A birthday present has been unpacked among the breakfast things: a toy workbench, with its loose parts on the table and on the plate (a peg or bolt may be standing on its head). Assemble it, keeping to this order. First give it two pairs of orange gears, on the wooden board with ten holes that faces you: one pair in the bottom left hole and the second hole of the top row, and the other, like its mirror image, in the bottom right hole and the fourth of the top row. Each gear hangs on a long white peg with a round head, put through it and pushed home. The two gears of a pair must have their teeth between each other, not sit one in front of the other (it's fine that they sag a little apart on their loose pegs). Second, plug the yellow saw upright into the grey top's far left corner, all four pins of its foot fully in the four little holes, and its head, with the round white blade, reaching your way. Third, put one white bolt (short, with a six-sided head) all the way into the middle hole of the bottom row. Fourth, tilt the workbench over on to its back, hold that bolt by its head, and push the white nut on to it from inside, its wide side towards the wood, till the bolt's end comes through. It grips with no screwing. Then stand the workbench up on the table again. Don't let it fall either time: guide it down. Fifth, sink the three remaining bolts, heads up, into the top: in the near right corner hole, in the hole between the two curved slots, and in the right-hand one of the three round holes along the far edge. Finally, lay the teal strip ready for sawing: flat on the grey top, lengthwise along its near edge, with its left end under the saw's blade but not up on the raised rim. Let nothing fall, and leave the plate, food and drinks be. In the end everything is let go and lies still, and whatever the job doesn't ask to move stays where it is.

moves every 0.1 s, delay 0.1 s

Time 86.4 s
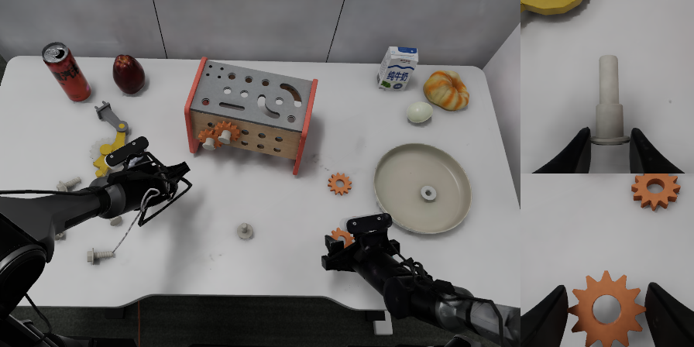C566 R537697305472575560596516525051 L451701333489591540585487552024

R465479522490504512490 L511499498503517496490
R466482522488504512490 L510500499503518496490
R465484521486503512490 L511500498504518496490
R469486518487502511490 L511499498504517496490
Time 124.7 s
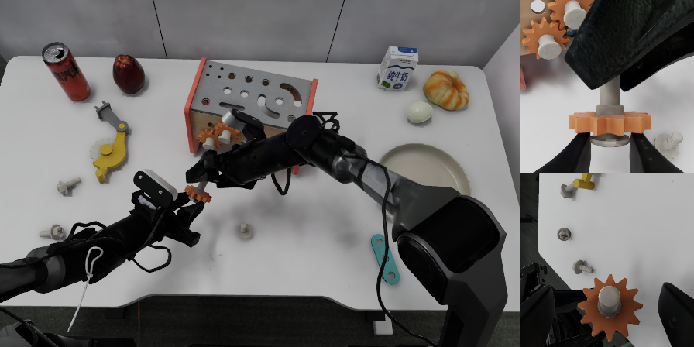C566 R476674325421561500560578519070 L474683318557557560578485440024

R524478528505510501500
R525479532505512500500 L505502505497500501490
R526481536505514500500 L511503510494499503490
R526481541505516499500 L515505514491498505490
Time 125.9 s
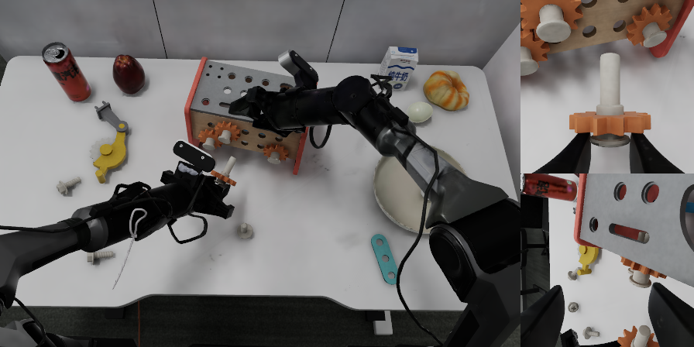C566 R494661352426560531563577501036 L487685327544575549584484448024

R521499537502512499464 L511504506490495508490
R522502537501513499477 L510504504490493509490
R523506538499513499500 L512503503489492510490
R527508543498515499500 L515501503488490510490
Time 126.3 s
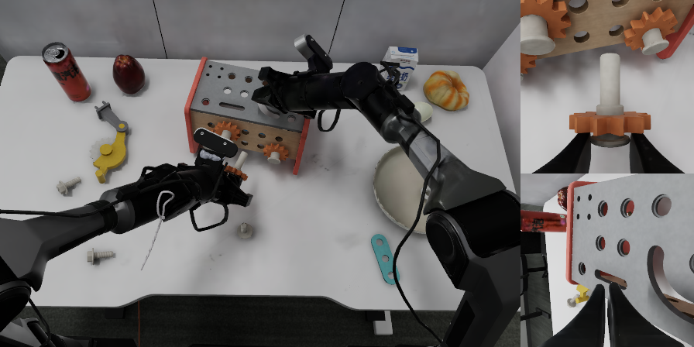C566 R500662363431561538563577492000 L492686330534583543589487455024

R522506532500511499500 L509502501492493508490
R517512524499508498500 L508501500492492509490
R512516519498506498500 L509499499491491510490
R510515516498505498500 L508498499492492509490
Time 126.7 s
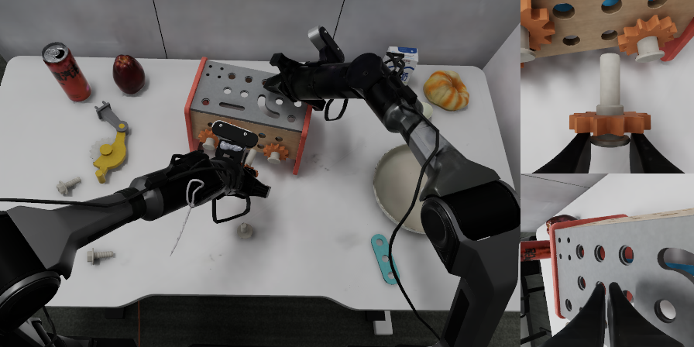C566 R505666370435563542563576484000 L497685331523589539593492464024

R509514512499504498500 L505499504495493506490
R507510508500503498500 L502502509497495504490
R506508507 L502502511498495502490
R505508507500502498500 L501502511499496502490
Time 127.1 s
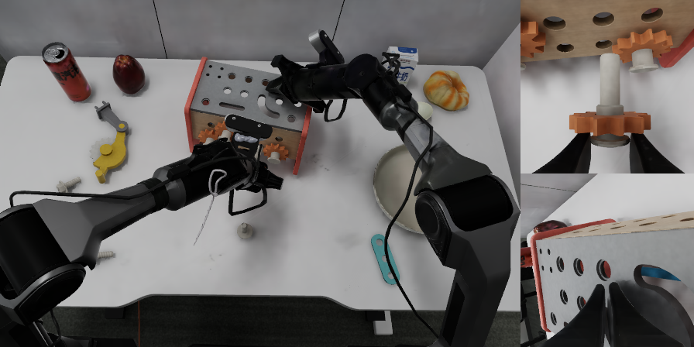C566 R506670371436565541563575480000 L500684333518591537595495468024

R506507507 L498502509499496502490
R505507507 L496502506499497502490
R505509506 L495502503499498502490
R505512506500502498500 L495502502
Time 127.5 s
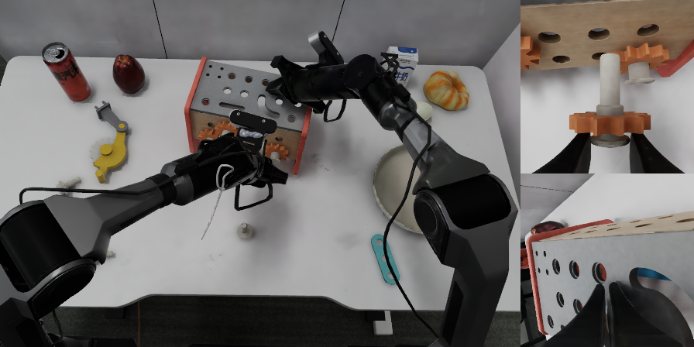C566 R506670372436565541563575479000 L501684334517591538595495470024

R505515506 L495502502
R505515506 L495502502
R505514506 L496502501
R505514505 L497501501
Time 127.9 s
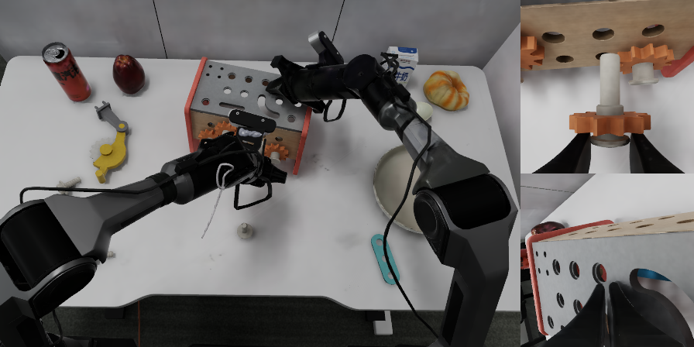C566 R506670372436565541563575480000 L500684334516592537595496471024

R505514505 L499501500
R506514505
R506514505
R505514504
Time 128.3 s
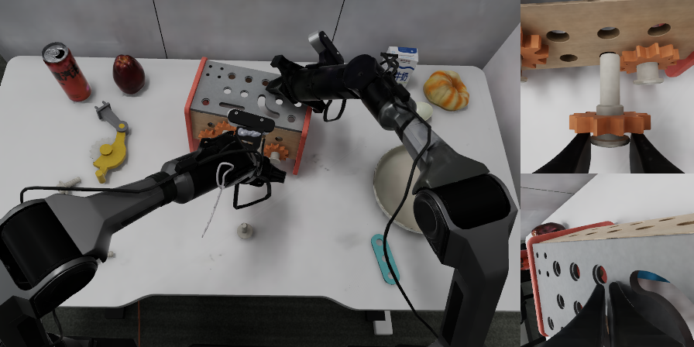C566 R506670373437565542563575480000 L499685335515592537596496471024

R505513503
R504512501
R504512500497500498500
R504512501497500498500
R504512501497500498500 L500499501
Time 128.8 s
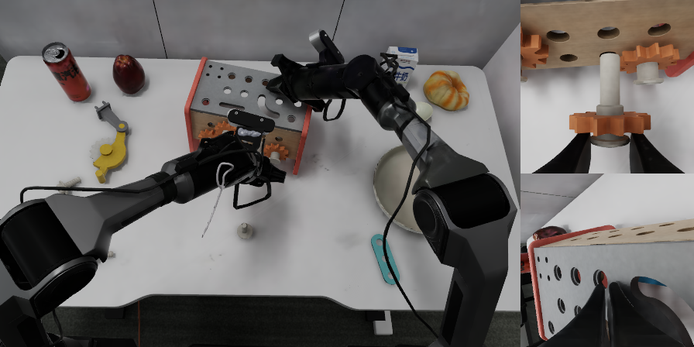C566 R506670374437565543563575480000 L499685335515592537596496471024

R503512499497500498500 L500499502
R503512498 L501499504500499499490
R503511498 L502500506
R503511498 L502500507
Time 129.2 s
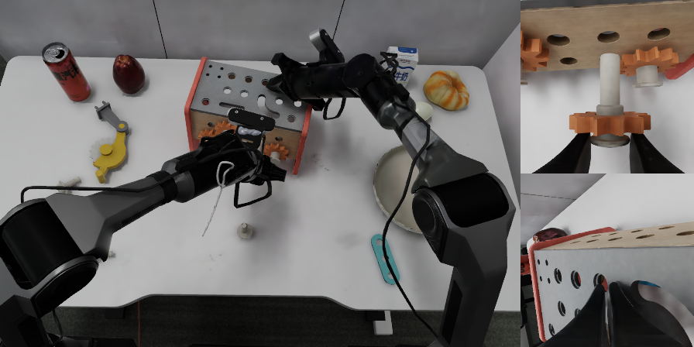C566 R506670374437565543563575480000 L500684336515591538596496472024

R503511498 L502500507501499499490
R503511498 L502500507
R503511498 L502500506
R503511498 L503500508501499499490
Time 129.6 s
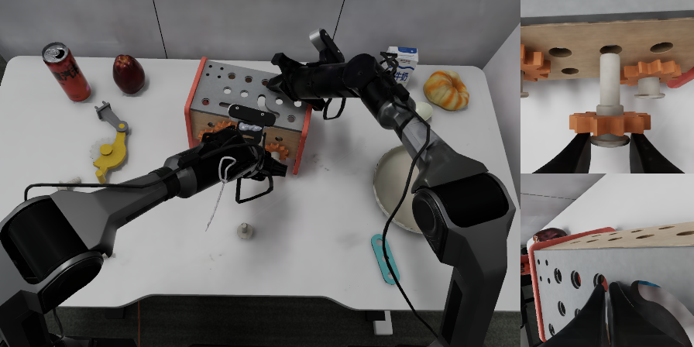C566 R506670374437565543563575480000 L500685338515591538596495473024

R503511498 L503500508
R503511498 L503500507
R503511498 L503500507501499499490
R503511498 L503501508
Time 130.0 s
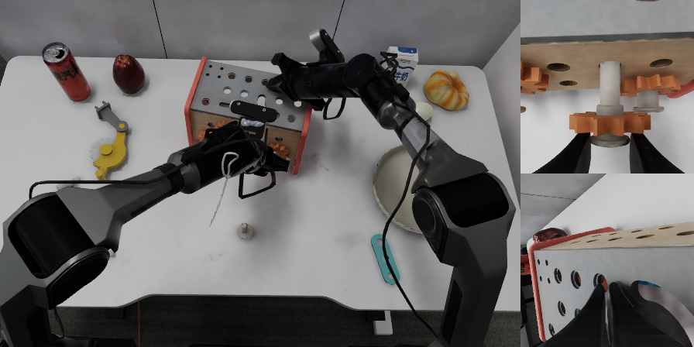C566 R506670374437565543563575480000 L501685340516591539596495474024

R503511498 L502501507
R503511498 L502501508500499499490
R503511498 L502501508
R503511498 L502501507500499499490
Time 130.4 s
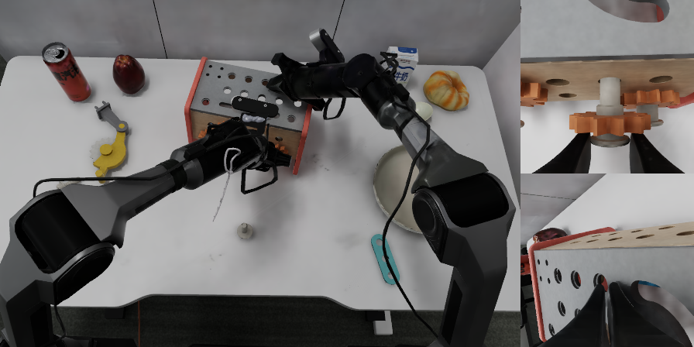C566 R506670374437565543563575480000 L502685343516590540597494475024

R503511498 L502501506
R503511498 L502501507501499499490
R503511498 L502501506
R503511498 L501501504
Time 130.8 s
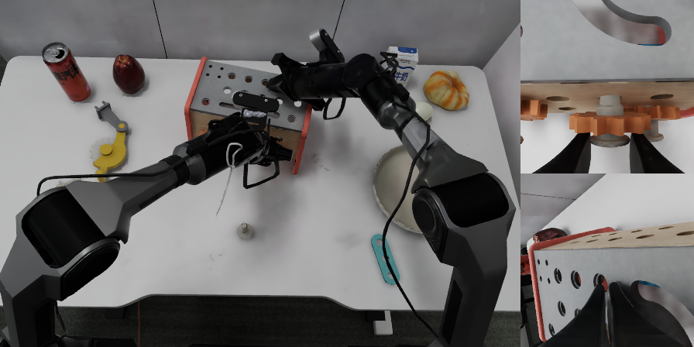C566 R506670374437565543563575480000 L503685345516590541597494476024

R503511498 L501501502
R503511498
R503511498
R503511498
R503511498
R503511498
R503511498
R503511498
R503511498 L501501501500500499514
R503511498 L500501501500500499510
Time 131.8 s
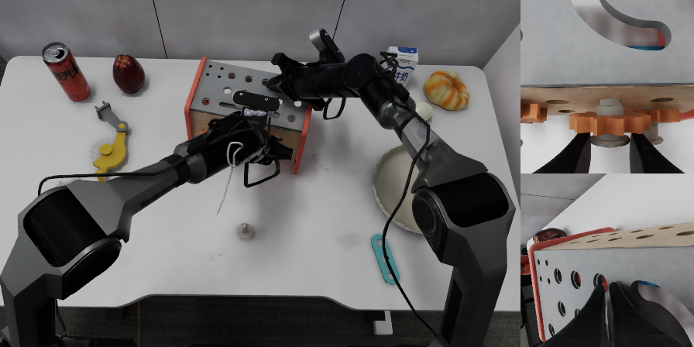C566 R506670374437565543563575480000 L503685346516590541597494476025

R503511497 L500501501500500500507
R503511497 L501498499
R503511497 L501497498
R503511498 L501498497
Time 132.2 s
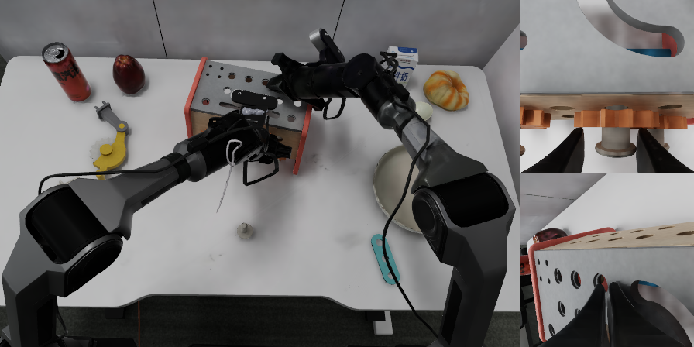C566 R506670374437565543563575480000 L502686347516590541597493477033

R503511498 L501498497
R503511497 L501498497
R503511497 L501499499
R503511497 L502499501
R503511498 L501499503500500499500
R503511497 L501500504
R503511497 L500502504
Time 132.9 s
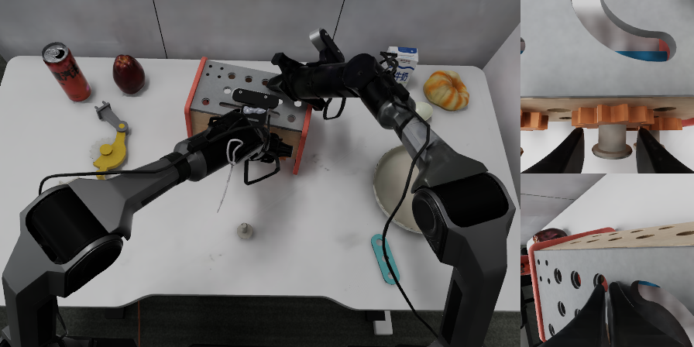C566 R506670374437565543563575480000 L503685347517589542597493477033

R503511498 L499502504
R502500498500500499500 L498502501
R500490499502499500500 L498501498
R505477495505499499500 L496497489500501501500
R509465490509498497500 L494492480500502501500
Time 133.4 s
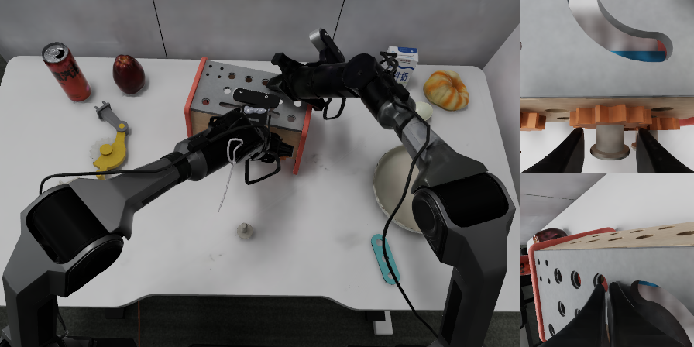C566 R506670374437565543563575480000 L503685346517590541597493476033

R509466490508498497500 L496492482
R514463484510498495500 L498501480499505499500
R520461477512497492500 L498511477498507499500
R525460471514496490500 L498518472497508498500
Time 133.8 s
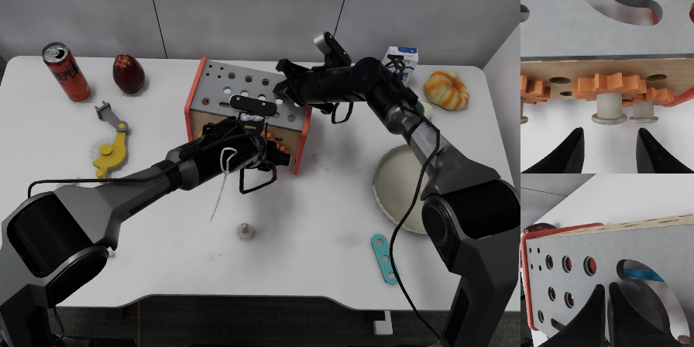C566 R511668368442569543570570484000 L501684340518590539596493473033

R527461470515496489500 L495526474497508496500
R527463470514496489500 L491531478498508493500
R527465469514496489500 L486536482499507492500
R520469478512497492500 L488526489500504494500
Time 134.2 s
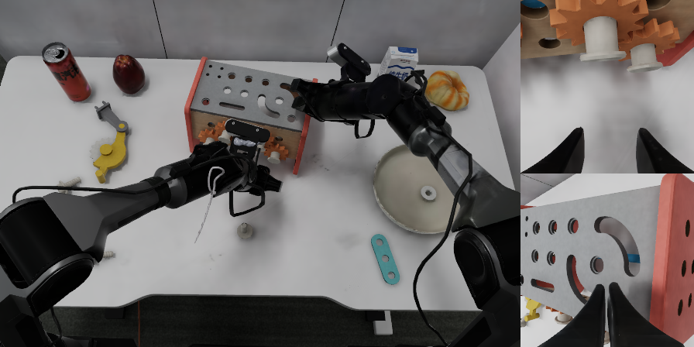C566 R519664356450573546580559494000 L499694331526591534592487464033

R520471478512497493500 L480519500503501494500
R521473475512496492500 L471514507506498493500
R525474469513496490500 L463515510508497492500
R519474477512497493500 L470512509506497494500
